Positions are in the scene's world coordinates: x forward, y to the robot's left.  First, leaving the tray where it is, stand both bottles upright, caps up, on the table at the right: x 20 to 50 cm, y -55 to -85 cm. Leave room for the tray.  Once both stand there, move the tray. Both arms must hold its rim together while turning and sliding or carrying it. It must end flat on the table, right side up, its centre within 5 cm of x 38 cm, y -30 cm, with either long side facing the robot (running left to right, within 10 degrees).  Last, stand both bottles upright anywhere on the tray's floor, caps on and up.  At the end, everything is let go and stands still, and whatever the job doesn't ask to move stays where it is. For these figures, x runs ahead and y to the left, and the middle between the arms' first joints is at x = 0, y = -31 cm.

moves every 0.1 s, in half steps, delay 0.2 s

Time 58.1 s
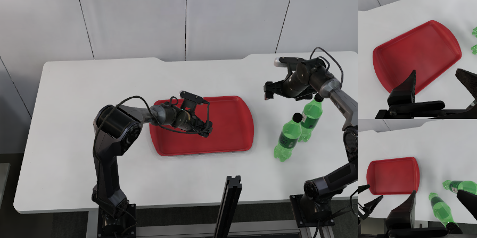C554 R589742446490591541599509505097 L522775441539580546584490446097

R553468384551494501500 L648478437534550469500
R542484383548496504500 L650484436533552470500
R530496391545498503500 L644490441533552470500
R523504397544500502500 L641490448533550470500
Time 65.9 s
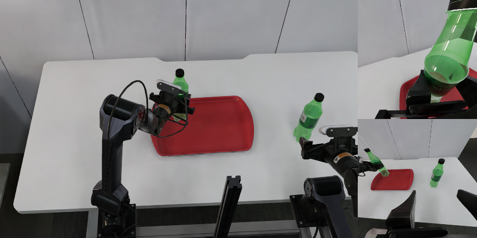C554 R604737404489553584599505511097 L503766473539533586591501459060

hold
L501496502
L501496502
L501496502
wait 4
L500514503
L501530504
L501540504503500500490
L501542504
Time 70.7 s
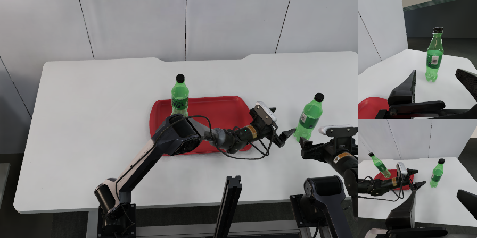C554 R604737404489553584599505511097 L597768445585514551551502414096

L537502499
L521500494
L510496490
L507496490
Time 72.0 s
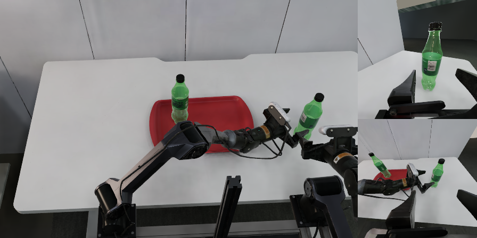C554 R604737404489553584599505511097 L605770446587513548549501413096

hold
L514498509
L529498515
L547506525498500501500
L557518529
L553524527496500505500
L547526522
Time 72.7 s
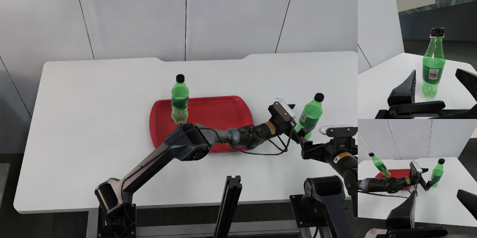C554 R604737404489553584599505511097 L612767450587511549549501413096

L535522516
L528520511500500503500
L518518504
L511516502
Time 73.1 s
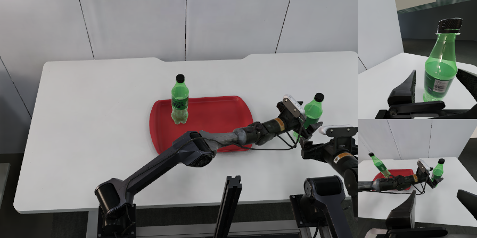C554 R604737404489553584599505511097 L619769454586512549549501413096

L506514498
L505510496
L503510498500502500460
L503510498500502500460
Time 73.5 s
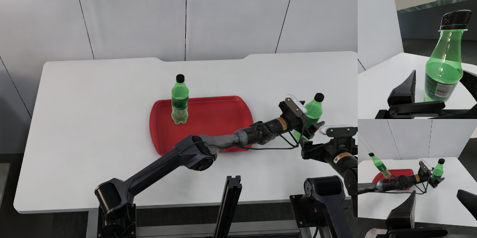C554 R604737404489553584599505511097 L620770454586513549549501413096

L502512496498502501463
L500512497498500501483
L499510498498500501486
L499510498498500501486
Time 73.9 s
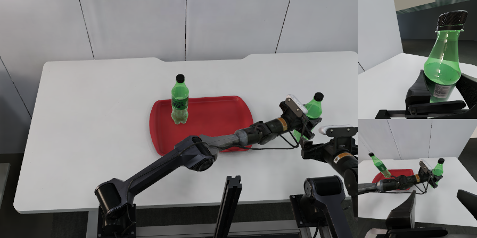C554 R604737404489553584599505511097 L621770454587512548548502413060

L500510500498500501487
L500510500
L500508500
L500508500
L500508500
L500508500
L500506500
L499506498
L499506498
L499506498
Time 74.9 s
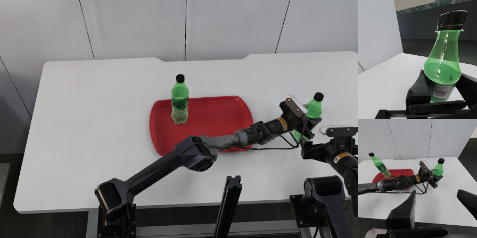C554 R604737404489553584599505511097 L621770454587512548548501413060

L499506498
L499506498
L499506498
L500506500
L500506500
L500504500
L500504500
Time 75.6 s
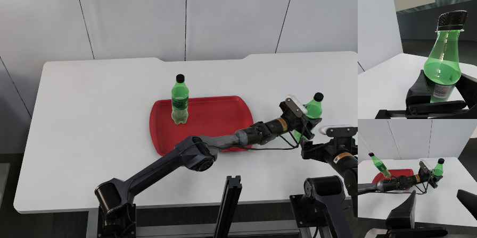C554 R604737404489553584599505511097 L621770454587512548548502412060

L494490502500498500490
L488476504
L472456513500494497490
L463436523502490496490
L437414540504484492490
L417390556509478488490
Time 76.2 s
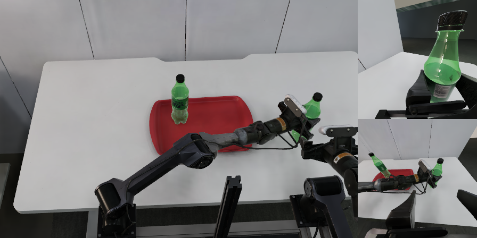C554 R604737404489553584599505511097 L618770453586516549550501413060

L389372572512470483490
L369358585515464481490
L349364585518458481490
L338378581517454482490
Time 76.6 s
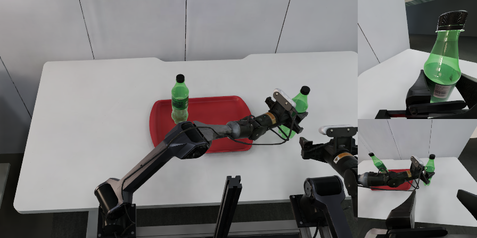C554 R604737404489553584599505511097 L602763460579519559560501420060

L326402572516448485490
L323420564516444488490
L326446555513440490490
L331468548511436492490
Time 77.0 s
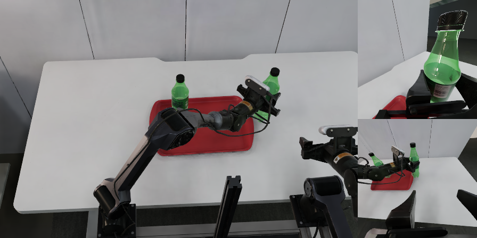C554 R604737404489553584599505511097 L575755471562516577578502437060

L355492540510440493490
L377508536508446494490
L409506529509458496490
L431508525509466496490
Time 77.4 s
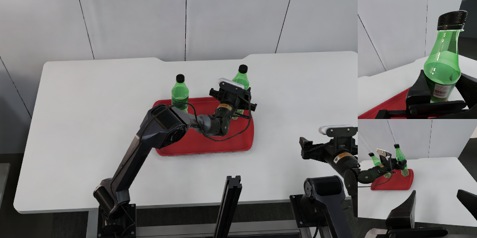C554 R604737404489553584599505511097 L551760475535517592593501464060

L457492520510478497490
L474476515512488496490
L485464514512492496490
L490458513512494496490
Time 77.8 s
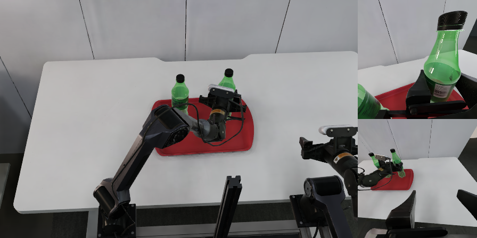C554 R604737404489553584599505511097 L544766477524518595597502475060

L491458514512494496490
L491458514514494495490
L492462513511496494490
L497468510509498496490
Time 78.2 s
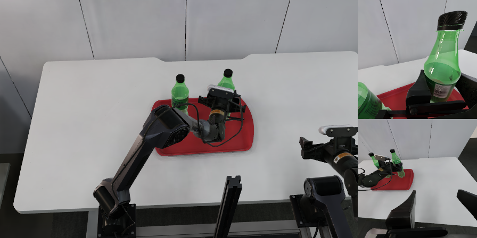C554 R604737404489553584599505511097 L543765477523517596597502476060

L502476506505500496490
L504484502
L503492500
L504498499
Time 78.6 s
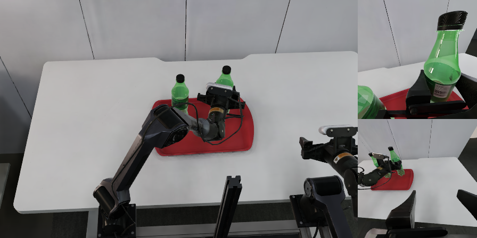C554 R604737404489553584599505511097 L542761479521513597598501478060

hold
hold
hold
hold
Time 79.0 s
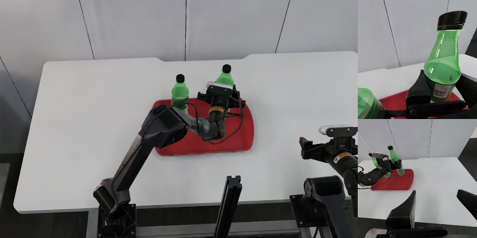C554 R604737404489553584599505511097 L542760478522512597597501477060

L502518499
L503534500
L503546500501500502490
L500554500
L499544498
L499532498
L500518500
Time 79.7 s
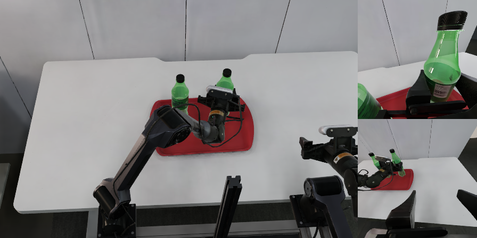C554 R604737404489553584599505511097 L543767478522512597597503477060

L500512500
L500510500
L499510498
L497510500500498500514
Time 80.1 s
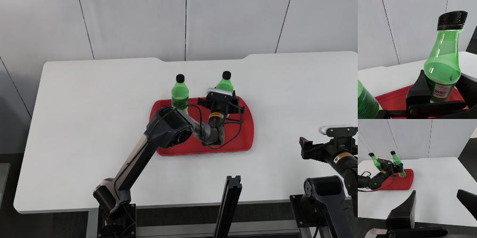C554 R604737404489553584599505511097 L543768479522512597597502477060

L499508498
L499506498500500500535
L499506498500500500526
L500508497498500501513
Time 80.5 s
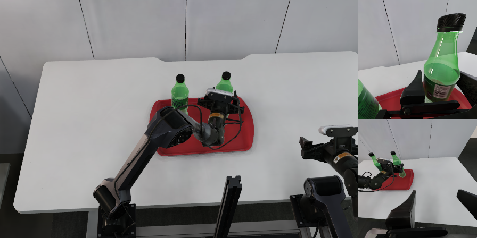C554 R604737404489553584599505511097 L542768479522511597598502478084

L500508497
L500506497
L500504497
L496500485
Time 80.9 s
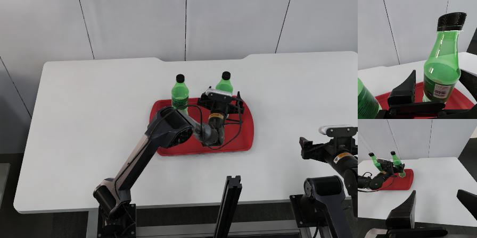C554 R604737404489553584599505511097 L543769479522511597598502478097

L493494470
L486484448497500500500
L480472435
L475460421496500498500
L471454412
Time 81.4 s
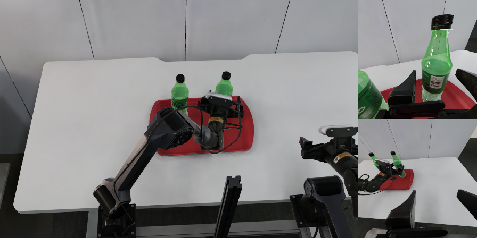C554 R604737404489553584599505511097 L542768472523513596597503476097

L469444416496502498500
L469438423496502498500
L475440444
L482448456497496500500
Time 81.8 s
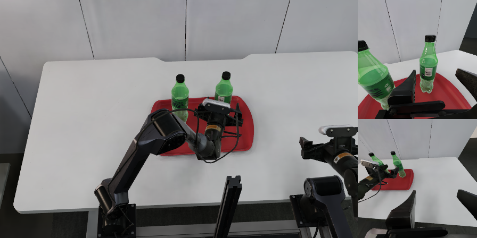C554 R604737404489553584599505511097 L538760458525514596597502474097

L488472474
L490492487
L492502496
L493504498
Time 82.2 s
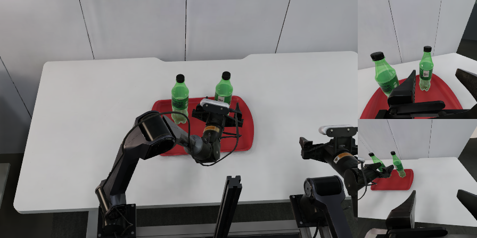C554 R603737404489553584599505511097 L537752453524514596597501476097

L493504498
L493504498
L496504498
hold
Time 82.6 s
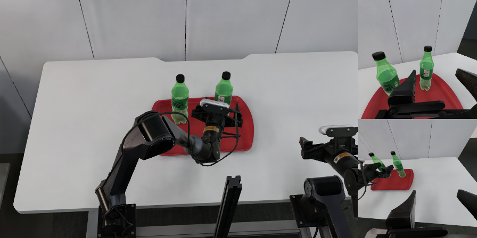C554 R604737404489553584599505511097 L537753452524514596597501476097

hold
hold
hold
hold
